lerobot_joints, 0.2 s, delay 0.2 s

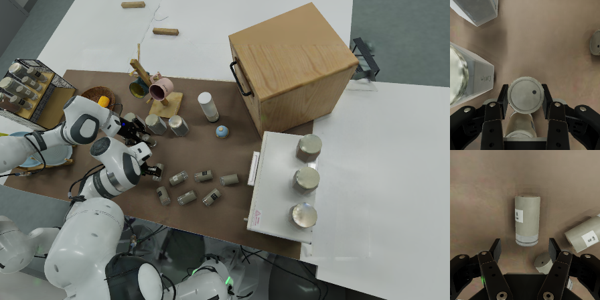R joints 32 0 7 -134 4 134 33, 378 -41 69, -1 3 -100, 9 -100 -3, 68. L joints -27 14 -1 -117 -34 138 83, 547 51 66, 3 -40 -92, -99 -10 1, 42. Camera 246 -572 936, 31 23 -92, 20 -96 -17
{"right_j1.pos": 31.9, "right_j2.pos": 0.2, "right_j3.pos": 7.3, "right_j4.pos": -133.8, "right_j5.pos": 3.7, "right_j6.pos": 134.0, "right_j7.pos": 32.6, "right_grip.pos": 77, "left_j1.pos": -26.8, "left_j2.pos": 14.5, "left_j3.pos": -1.2, "left_j4.pos": -117.2, "left_j5.pos": -34.3, "left_j6.pos": 138.3, "left_j7.pos": 82.6, "left_grip.pos": 48}

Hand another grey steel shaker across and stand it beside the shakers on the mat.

{"right_j1.pos": 31.9, "right_j2.pos": 6.2, "right_j3.pos": 7.0, "right_j4.pos": -134.7, "right_j5.pos": 0.0, "right_j6.pos": 140.1, "right_j7.pos": 35.8, "right_grip.pos": 77, "left_j1.pos": -26.5, "left_j2.pos": 10.3, "left_j3.pos": -0.1, "left_j4.pos": -115.6, "left_j5.pos": -32.2, "left_j6.pos": 132.5, "left_j7.pos": 79.8, "left_grip.pos": 77}
